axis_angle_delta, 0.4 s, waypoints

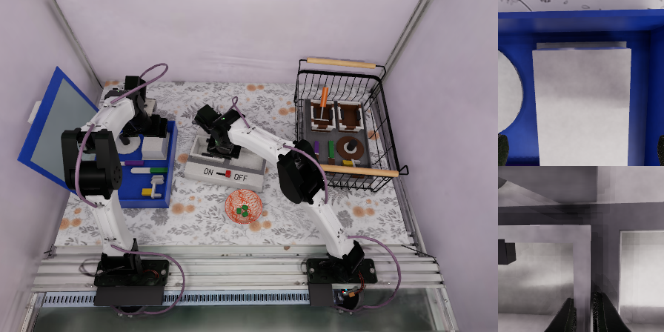R 383 48 65, 27 3 -96, -21 -97 -9, 8. L 445 304 92, 27 0 -96, -1 -100 -1, 90. Camera -165 8 937, 50 -4 -87, -2 -100 4

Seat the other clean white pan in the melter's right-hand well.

right position: 0.0 0.0 -0.3; rotation: -0.81 0.56 0.15 0.5; gripper: 0.0
left position: 0.0 0.3 -3.5; rotation: -0.30 0.70 0.65 1.0; gripper: 9.0
